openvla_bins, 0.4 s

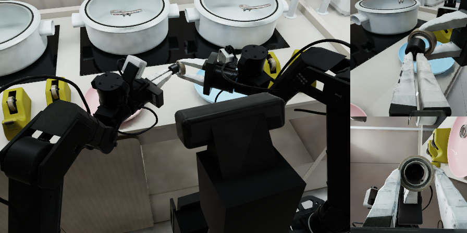R 22 -130 738, -93 -29 25, 0 65 76, 40. L -20 -112 723, 65 -58 49, 76 50 -42, 4. Camera 658, 0 -64 -77

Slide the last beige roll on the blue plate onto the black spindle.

122 129 128 128 128 128 0 128 128 128 128 128 128 0
